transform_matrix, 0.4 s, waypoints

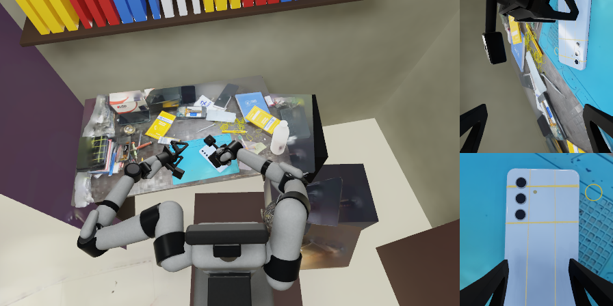R 478 66 36, 33 34 -88, 70 -71 -1, 55. L 454 206 153, 59 -67 -45, -23 39 -89, 88. Camera -117 -20 1213, 47 2 -88, -1 -100 -2
right matrix: 0.633 0.700 0.332 0.478 0.612 -0.714 0.339 0.066 0.474 -0.011 -0.880 0.036; gripper: 0.055
left matrix: -0.775 -0.226 0.590 0.454 -0.626 0.394 -0.673 0.206 -0.080 -0.891 -0.447 0.153; gripper: 0.088

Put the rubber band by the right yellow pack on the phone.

right matrix: 0.633 0.691 0.349 0.483 0.609 -0.723 0.327 0.062 0.478 0.006 -0.878 0.067; gripper: 0.021
left matrix: -0.776 -0.225 0.589 0.454 -0.626 0.393 -0.674 0.206 -0.080 -0.892 -0.445 0.153; gripper: 0.090
